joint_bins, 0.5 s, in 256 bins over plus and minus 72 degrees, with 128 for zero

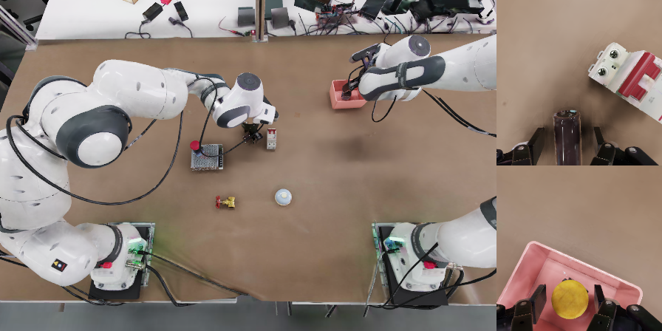R joints 5 26 8 -124 9 170 -25, 631 -384 73, 31 16 -94, 45 -89 0, 54. L joints -29 40 -19 -103 17 141 -1, 432 46 17, -1 0 -100, -85 -53 1, 56. Camera -12 36 938, 32 2 -95, 0 -100 -2

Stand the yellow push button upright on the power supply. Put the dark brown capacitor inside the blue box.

128 128 128 128 128 128 128 162 128 128 128 128 128 128 128 168
